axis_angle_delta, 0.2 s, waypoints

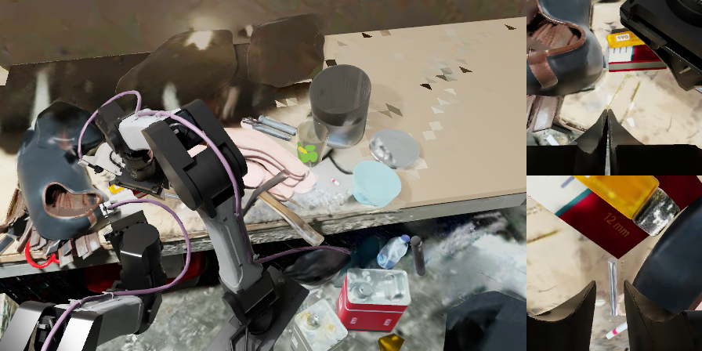R 341 -333 27, 21 -8 -97, 38 -91 16, 26. L 321 -215 56, 89 -41 -19, -43 -90 -2, 0. Camera -182 10 854, 35 -50 -80, -81 -58 1

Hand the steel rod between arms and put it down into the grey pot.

right position: 0.2 0.1 -0.9; rotation: 0.74 0.21 0.63 0.6; gripper: 2.5
left rotation: -0.56 0.79 0.25 0.1
